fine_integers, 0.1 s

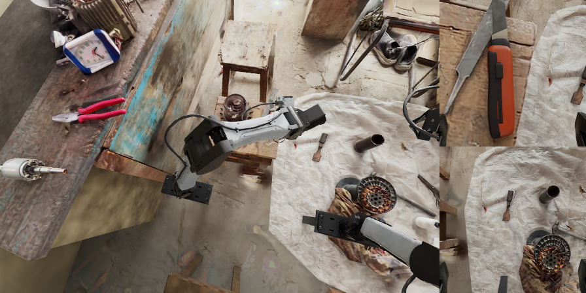R 276 -352 311, 49 -1 -87, 0 -100 2, 98. L 331 -10 86, 53 8 -84, 22 -97 4, 96. Camera -16 73 786, 27 17 -95, 23 -97 -11
27596,-35240,31075,30247,103,7892,9820,33130,-1014,8631,-29738,-3544,-8718,9632

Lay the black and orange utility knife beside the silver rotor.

27588,-35238,31074,30250,98,7888,9820,33017,-159,7185,-29203,-3545,-8496,9819
